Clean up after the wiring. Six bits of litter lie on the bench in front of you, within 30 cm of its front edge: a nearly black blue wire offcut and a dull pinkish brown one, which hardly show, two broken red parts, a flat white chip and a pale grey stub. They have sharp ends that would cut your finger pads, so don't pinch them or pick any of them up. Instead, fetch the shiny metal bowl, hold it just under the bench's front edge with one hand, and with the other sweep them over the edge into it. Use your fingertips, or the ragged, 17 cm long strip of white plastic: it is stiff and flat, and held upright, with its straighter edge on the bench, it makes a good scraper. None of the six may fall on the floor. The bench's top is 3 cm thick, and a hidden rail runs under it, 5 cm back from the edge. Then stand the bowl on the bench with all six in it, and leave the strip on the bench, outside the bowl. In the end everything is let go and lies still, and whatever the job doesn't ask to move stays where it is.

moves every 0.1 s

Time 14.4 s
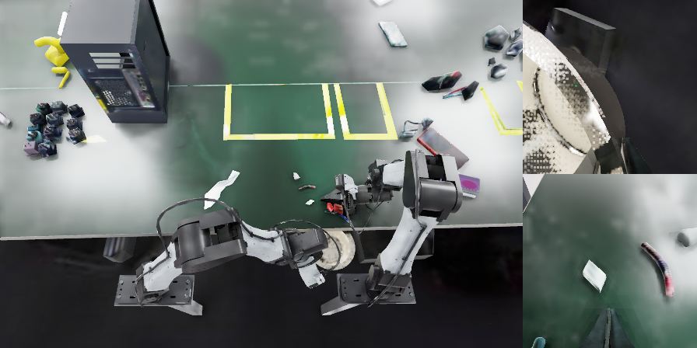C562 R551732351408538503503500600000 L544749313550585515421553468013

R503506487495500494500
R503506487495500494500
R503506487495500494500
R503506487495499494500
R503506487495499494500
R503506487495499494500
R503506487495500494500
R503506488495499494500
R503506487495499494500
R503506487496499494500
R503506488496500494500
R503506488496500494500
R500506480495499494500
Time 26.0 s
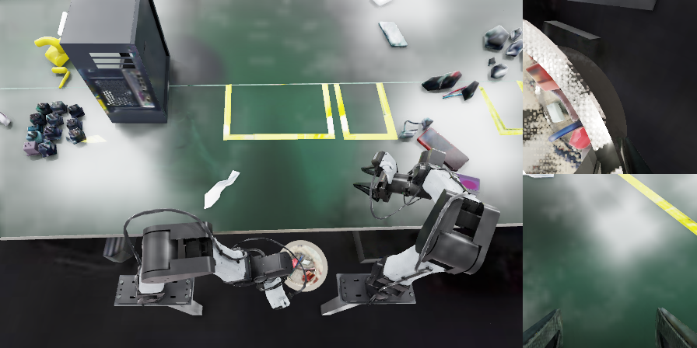C562 R576711360424550542549501587059 L521748298552585513420553472013

L503434499502495497490
L508426502502496496490
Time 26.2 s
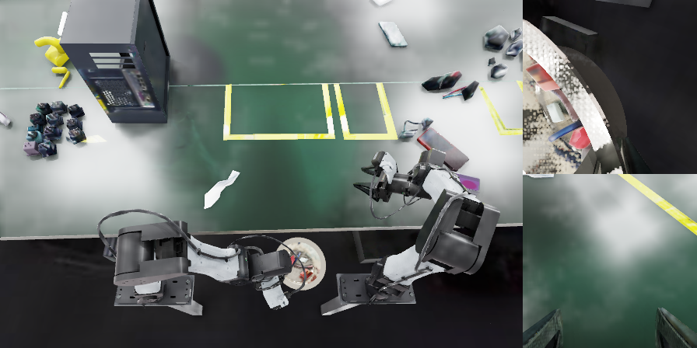C562 R576711360424550542549501587059 L518739298549586514419551470013

L515424512502497494490
L517424521502497493490
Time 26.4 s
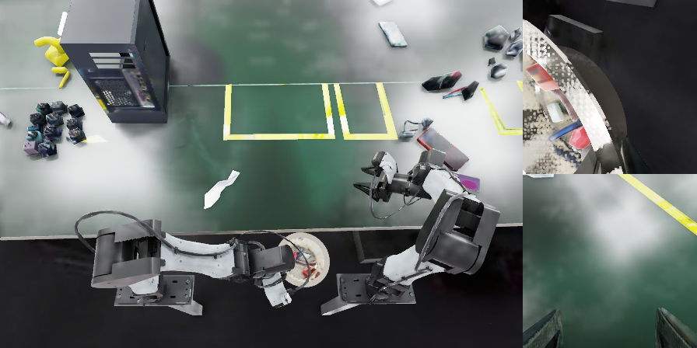C562 R576711360424550542549501587059 L520728299550585515420552469013

L514445541502495494490
L511463557502493495490
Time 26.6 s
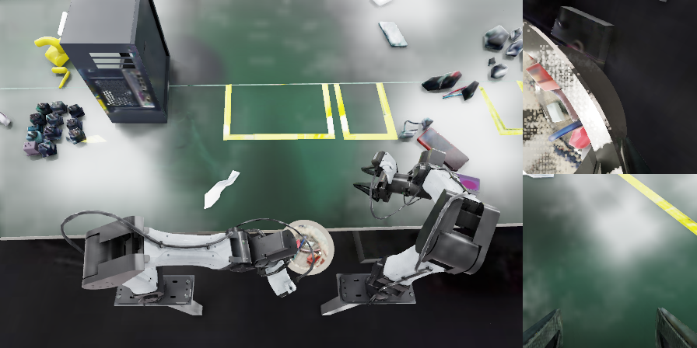C562 R576711360424550542549501587059 L521720307552583518424555465013

L507481565502494497490
L506491565501495499490
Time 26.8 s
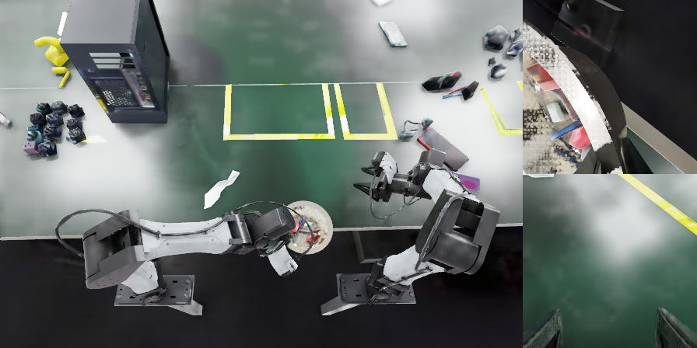C562 R576711360424550542549501587059 L521716319553582522428557461013

L507499564501497501490
L507502564500497501490
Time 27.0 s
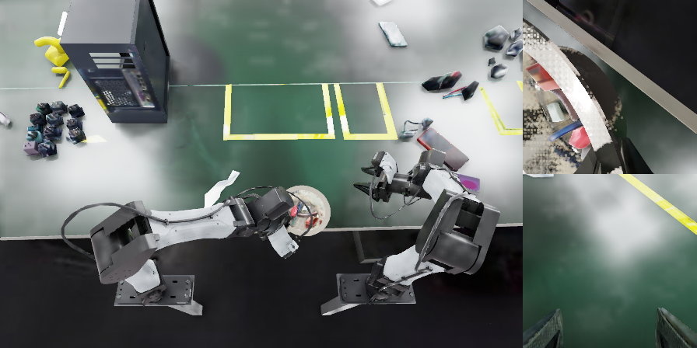C562 R576711360424550542549501587059 L521717330551582525429557458013

L507509554500499501490
L508515544500500500490
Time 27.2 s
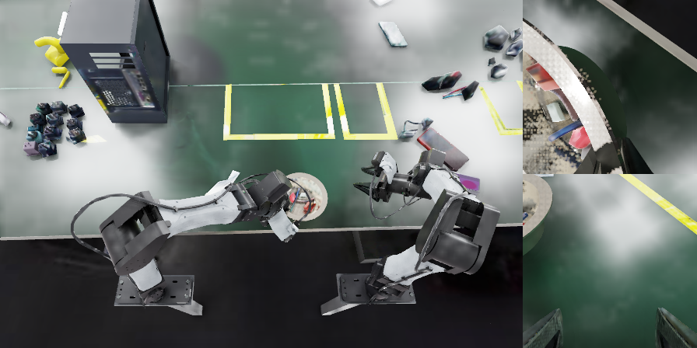C562 R576711360425550542549501587059 L520719340550583527430556455013

L508522524
L509523511
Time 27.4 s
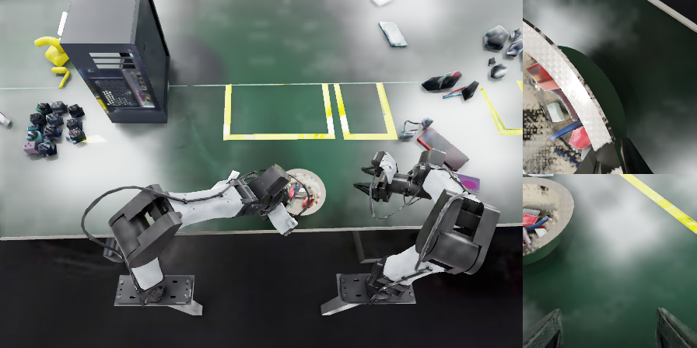C562 R576711360425550542549501587059 L521722344550582527431557455013

L507520502
L503521499
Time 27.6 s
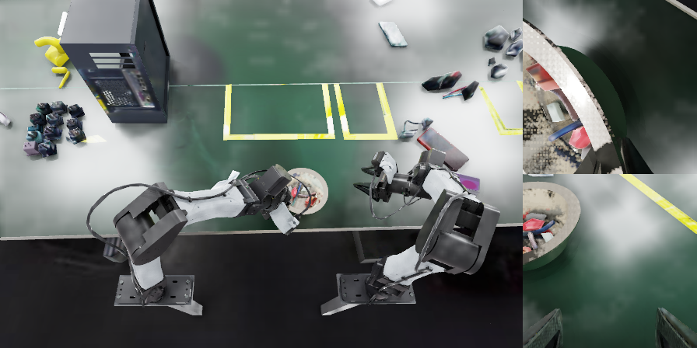C562 R576711360425550542549501587059 L523723345552581528432559457013

L499519497498501503490
L498516496498501503490
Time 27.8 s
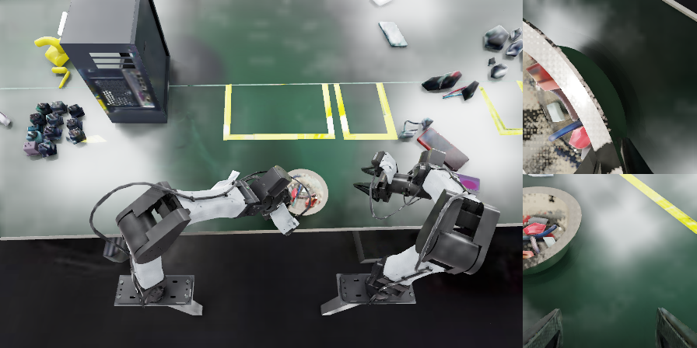C562 R576711360425550542549501587059 L523725345552581527431558457013

L498512497498501502490
L498511497
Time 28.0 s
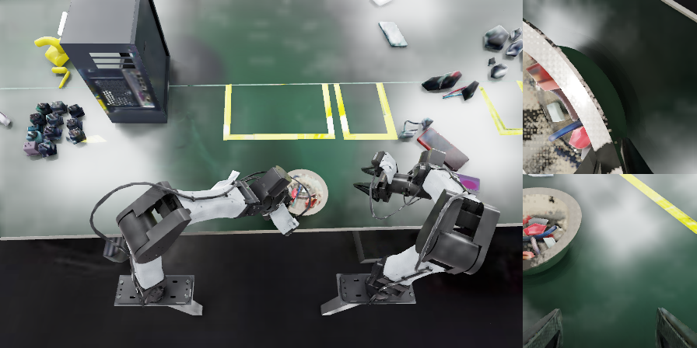C562 R576711360425550542549501587059 L523725345552581527431558457013

L498511497498501503490
L498510497498501503490
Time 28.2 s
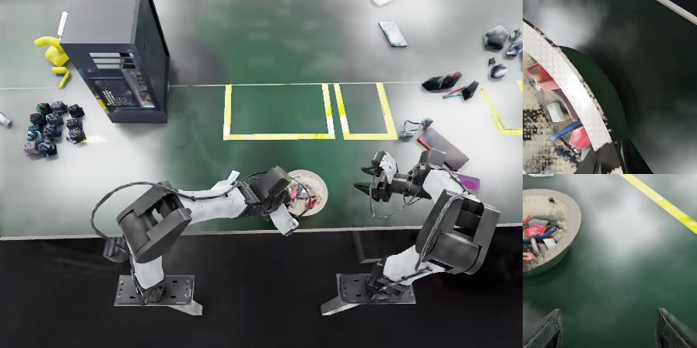C562 R576711360425550542549501587059 L523726345551582527431558457013

L499508498
L499505498
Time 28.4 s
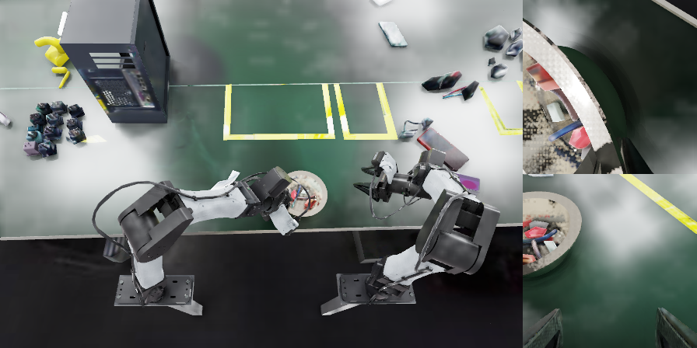C562 R576711360425550542549501587059 L523727345551582526430557457013

L499504498
L500504498
L500504498
L500504499
L500503499
L500503499
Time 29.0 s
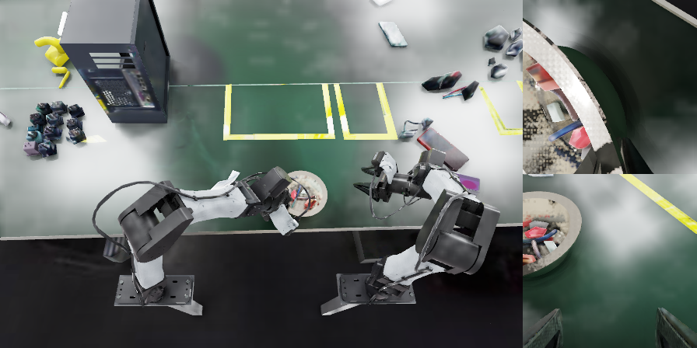C562 R576711360425550542549501587059 L523727345551582526430557457013

L500503499
L500503499
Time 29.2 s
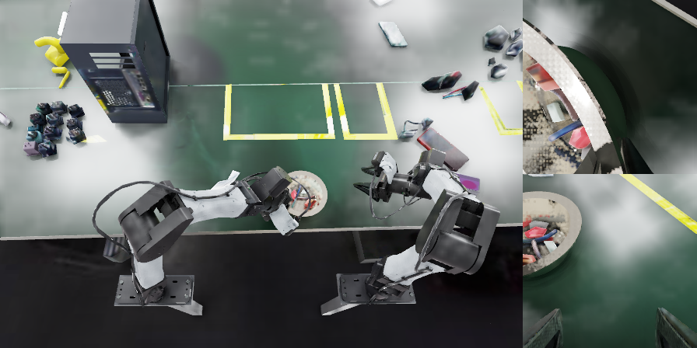C562 R576711360425550542549501587059 L523727345551582526430557457013

L500503499
L500503499
L500502499500500500526
L500500500500500500526
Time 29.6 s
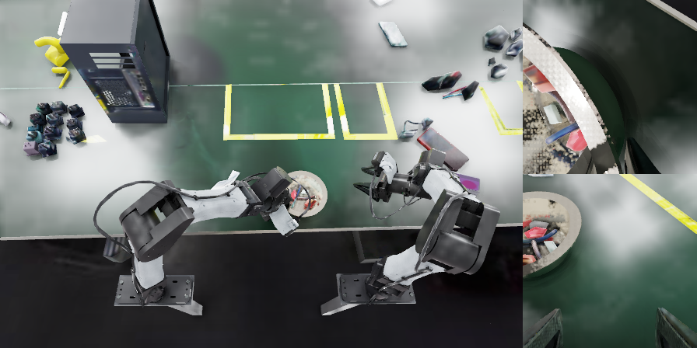C562 R576711360425550542549501587059 L522728345550583525429556456027

L500498500500500500519
L501490502
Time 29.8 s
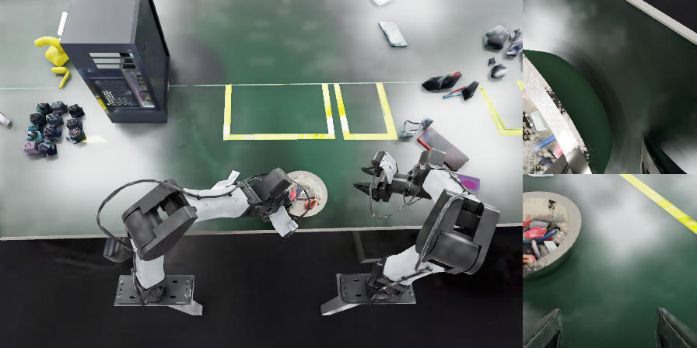C562 R576711360425550542549501587059 L522730344549584524428554456037

L497480501503499498500
L493471500503499497500
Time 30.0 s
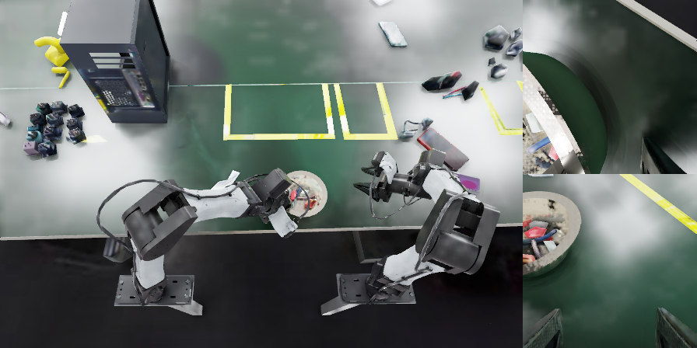C562 R576711360425550542549501587059 L521730343548585522428553455037

L490460498504499496500
L488451498505499495500
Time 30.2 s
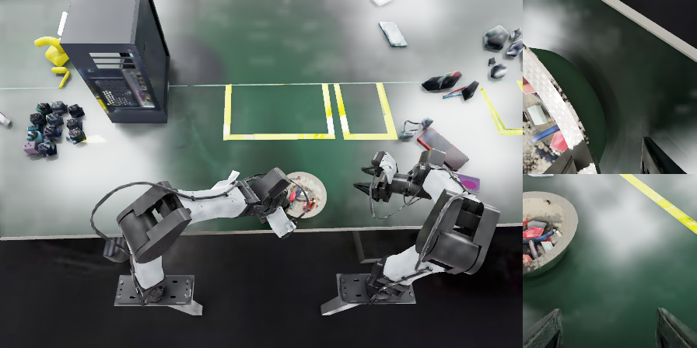C562 R576711360425550542549501587059 L519727342547586522427552455037

L485444497505499495510
L481442496505499495510
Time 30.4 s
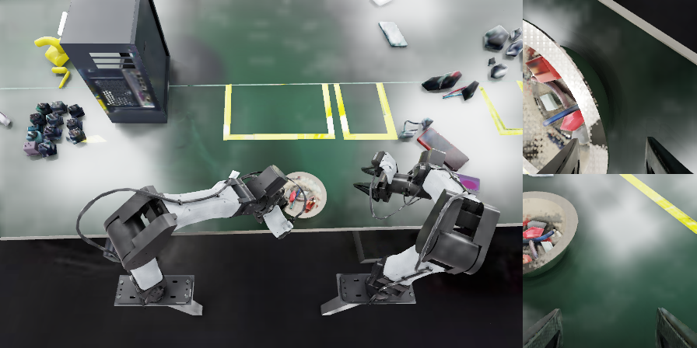C562 R576711360425550542549501587059 L516721340546586521427551455044

L478432495505499494521
L477421494506499493516
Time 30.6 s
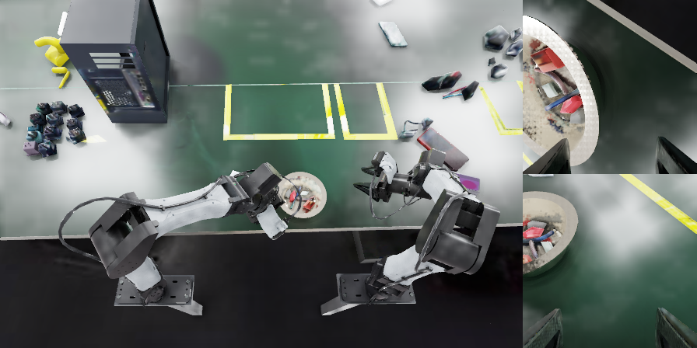C562 R576711360425550542549501587059 L511714337544587520426548454058

L483425497507500492515
L491433501508500491508
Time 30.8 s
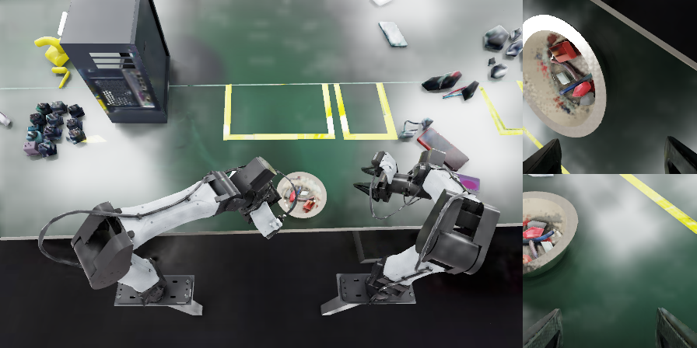C562 R576711360425550542549501587059 L508704336546586521427550454067

L495455503506500493500
L498470504505499494500
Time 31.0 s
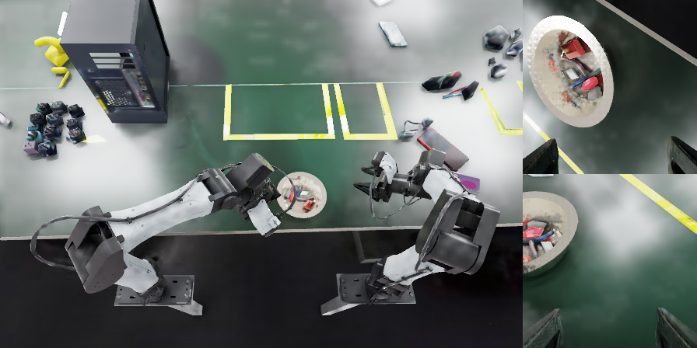C562 R576711360425550542549501587059 L507701336547586521427551455069

L500476505506499494500
L500477505506499495500
L500477505506499495500
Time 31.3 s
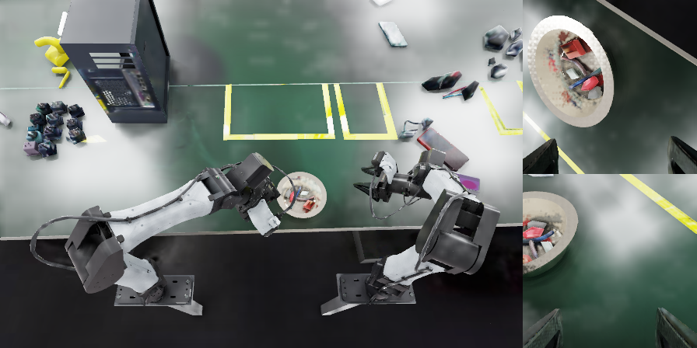C562 R576711360425550542549501587059 L507700336547586521427551455069

L500477505506499495500
L500480505505499495500
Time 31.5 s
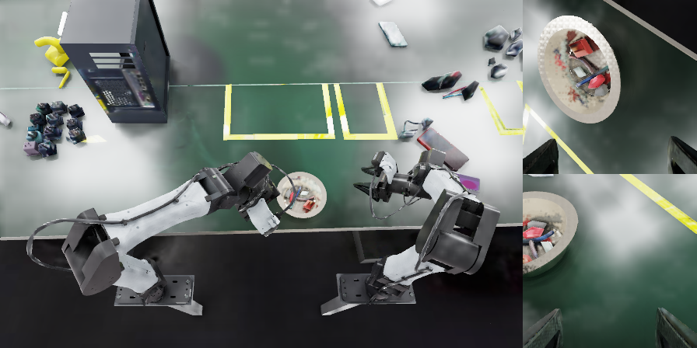C562 R576711360425550542549501587059 L507697336549584523428554456069

L500487504504499497500
L499495503
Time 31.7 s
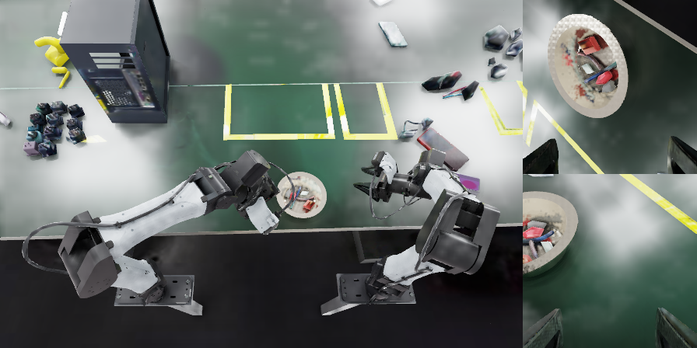C562 R576711360425550542549501587059 L507695336550583524429556457069

L500499503
L500499502
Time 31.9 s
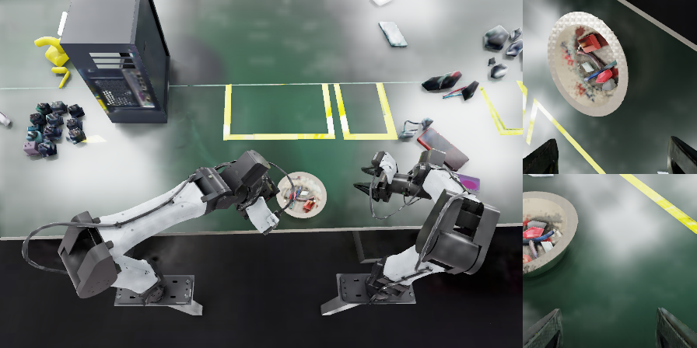C562 R576711360425550542549501587059 L507695337550583525429556457069

L501499501
hold
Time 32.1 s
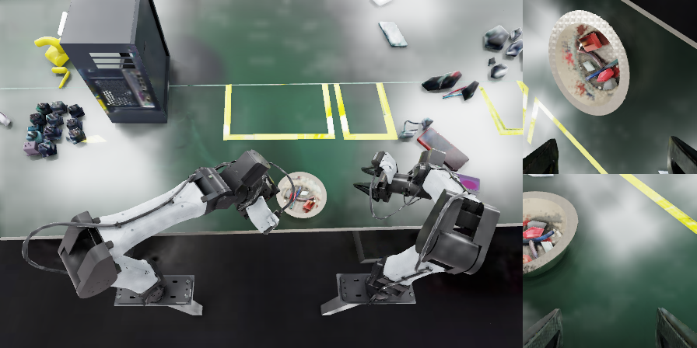C562 R576711360425550542549501587059 L507695337550583526429556457069

hold
hold
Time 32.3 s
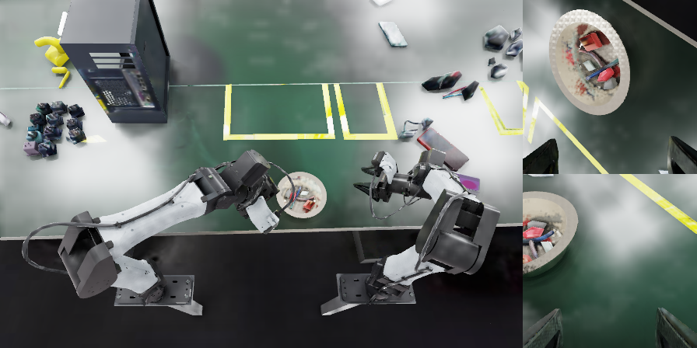C562 R576711360425550542549501587059 L507695337550582526429556457069

hold
hold
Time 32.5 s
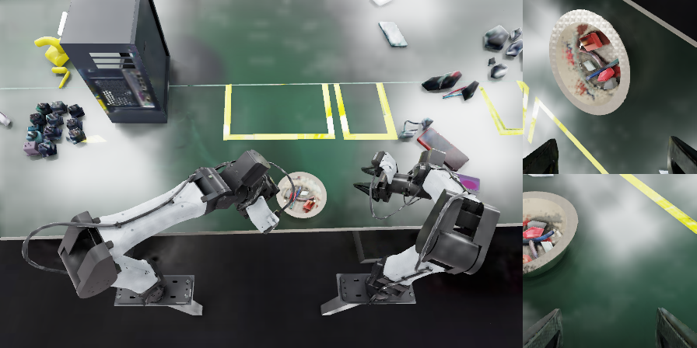C562 R576711360425550542549501587059 L507695337550582526429556457069

hold
hold
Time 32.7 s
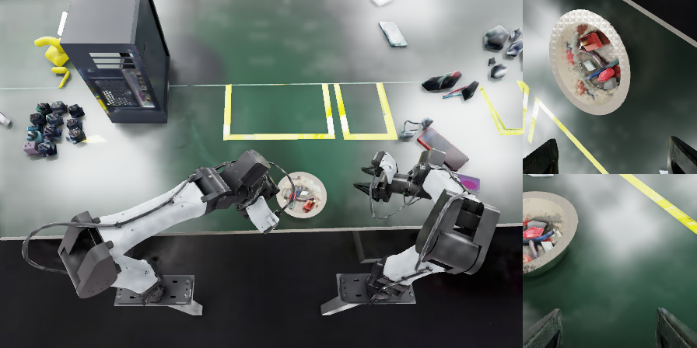C562 R576711360425550542549501587059 L507695337550582526430556457069

hold
hold
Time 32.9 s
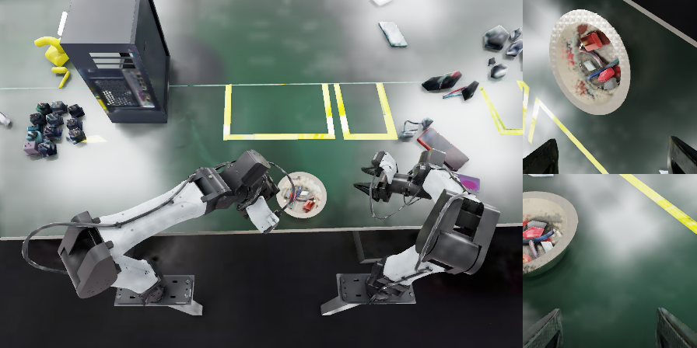C562 R576711360425550542549501587059 L507695337550582526430557457069

hold
hold
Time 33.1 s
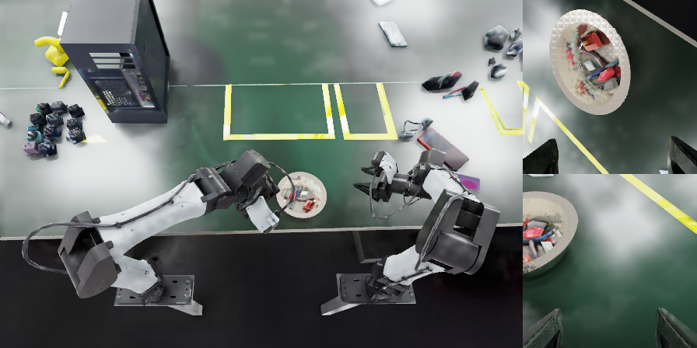C562 R576711360425550542549501587059 L507695337550582526430557457069

hold
hold
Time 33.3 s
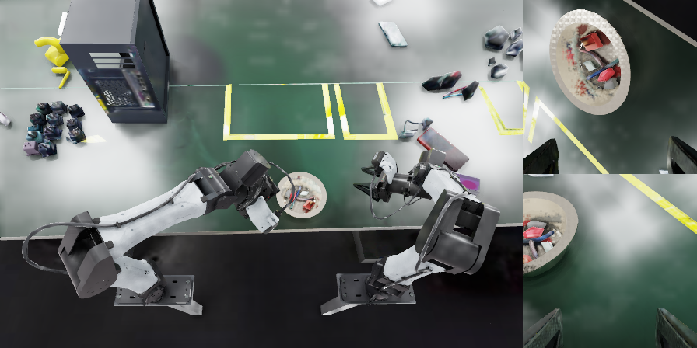C562 R576711360425550542549501587059 L507695337550582526430557457069

done
